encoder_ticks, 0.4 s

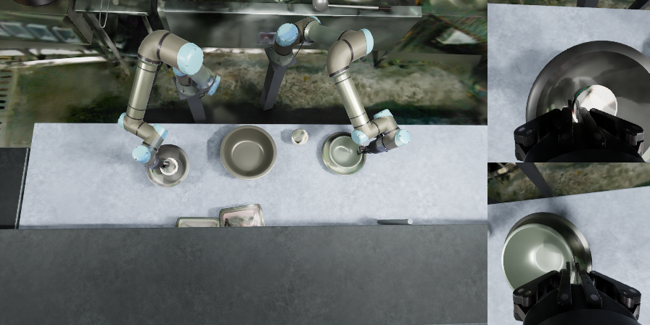R joints -82 -39 57 -102 -101 29, -756 -494 59, 7 20 -98, -33 -92 -21, 13. L joints 221 -74 112 -127 -88 -28, -451 602 75, -2 -5 -100, -34 -94 5, 9. Camera -861 341 1600, 18 -11 -98, -35 -94 4
1115,1600,2695,885,896,2380,13,4565,1210,3321,599,1045,1728,9

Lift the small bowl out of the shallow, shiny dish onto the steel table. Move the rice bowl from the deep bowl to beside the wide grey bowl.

1112,1575,2660,947,896,2377,0,4563,1145,3267,716,1049,1726,0
